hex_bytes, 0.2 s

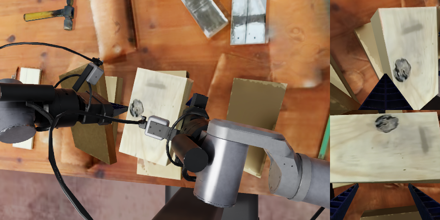R -163 666 -32, -50 85 14, 28 0 96, 103. L -316 666 11, 50 86 6, 80 -44 -41, 0. Camera 804, -30 95 1, 95 30 0

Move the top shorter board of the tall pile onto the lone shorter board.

7C48117E57F77F17FB0098118308308178117F6FFF
